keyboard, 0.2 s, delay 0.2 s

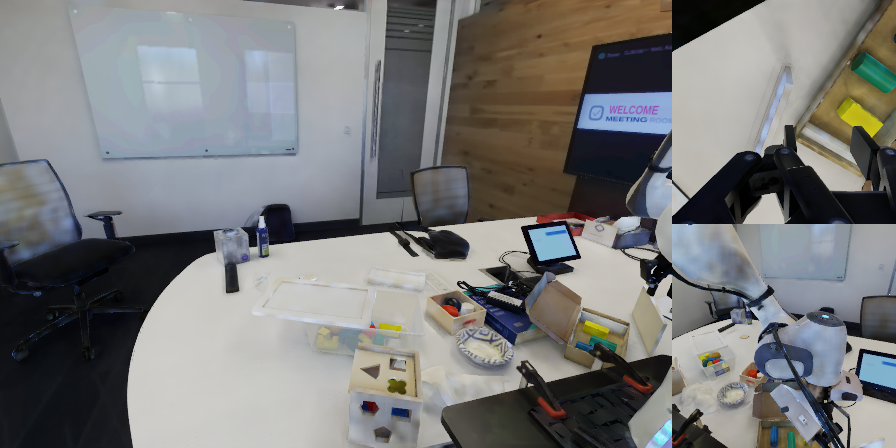R 901 472 772, 1 100 1, -98 1 21, 44. Camera 670, 1 35 94, 100 -2 0

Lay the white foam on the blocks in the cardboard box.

> d4 w1 e1 x1
